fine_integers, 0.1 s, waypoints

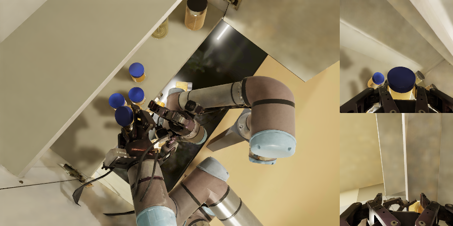R 349 109 819, 44 18 88, 89 6 -45, 87. L 409 172 821, 74 -53 -41, -21 -77 61, 53. Camera 233 227 1420, 14 -20 -97, -81 -59 0
34875,10855,81915,-4863,2306,-14299,8743,40889,17173,82082,21865,1210,11034,5260

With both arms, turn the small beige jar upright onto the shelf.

34804,10816,81929,-5025,2293,-14330,8760,46290,22748,72912,24343,-1141,13735,1210
